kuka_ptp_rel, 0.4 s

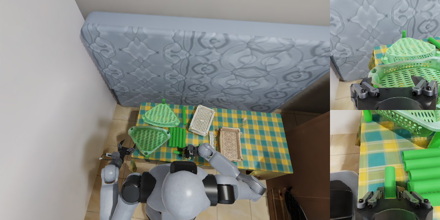R joints -60 43 -12 115 -1 -36 -46, 271 -51 15, 10 56 -82, 99 -17 0, 29. L joints 121 -71 -72 -138 -27 30 27, 304 331 219, 80 -20 -56, -25 -97 -1, 90. Camera -3 55 1390, 44 2 -90, 3 -100 -1

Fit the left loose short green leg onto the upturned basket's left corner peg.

R: PTP_REL {A1 0.71, A2 -1.55, A3 1.39, A4 3.52, A5 1.25, A6 -2.48, A7 -1.51}
R: GRIP(0.0)
